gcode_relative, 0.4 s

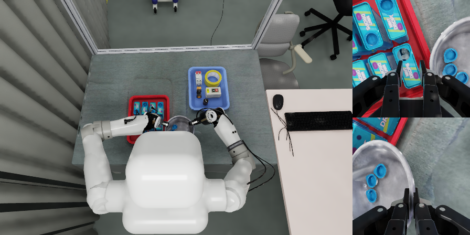R 401 -119 93, 7 57 -82, 48 -74 -48, 8. L 403 61 127, 33 -12 -94, -36 -93 -1, 29. Camera -16 -39 1252, 36 1 -93, -1 -100 -1

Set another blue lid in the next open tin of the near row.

T1 G91 G1 X0.0 Y0.0 Z0.0 A0.0 B0.0 C0.0 S0.0
T2 G91 G1 X-6.4 Y-37.8 Z-0.6 A0.4 B-0.1 C9.6 S34.2
